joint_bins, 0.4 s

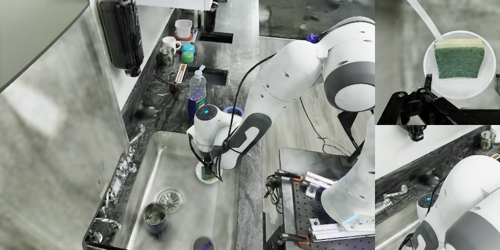R joints 3 30 -12 -131 0 157 -16, 495 -104 105, -8 -10 -99, -13 99 -9, 81. Camera 474 472 992, 13 -65 -74, -98 -19 0

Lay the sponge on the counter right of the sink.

122 147 134 131 128 147 123 235
